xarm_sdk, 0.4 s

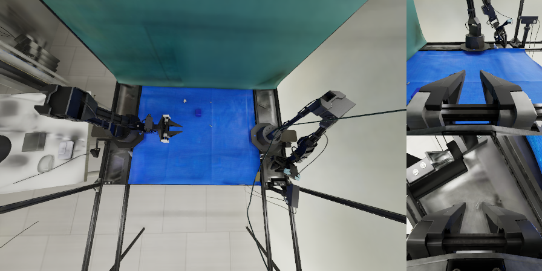R -220 -515 16, -47 20 -86, 47 88 -5, 23. L 1 107 164, 1 -100 3, -100 -1 -1, 19. Camera -163 2 786, 21 -4 -98, 2 -100 5
right.set_servo_cartesian([-220.4, -514.6, 16.3, -176.9, -30.7, 150.6])
right.set_gripper_position(340)
left.set_servo_cartesian([1.4, 106.6, 164.0, -16.3, -87.9, 106.8])
left.set_gripper_position(283)

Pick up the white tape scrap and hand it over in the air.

right.set_servo_cartesian([-214.6, -506.5, 11.4, -178.2, -30.8, 151.5])
right.set_gripper_position(258)
left.set_servo_cartesian([1.4, 109.6, 161.9, -10.1, -88.4, 100.6])
left.set_gripper_position(273)
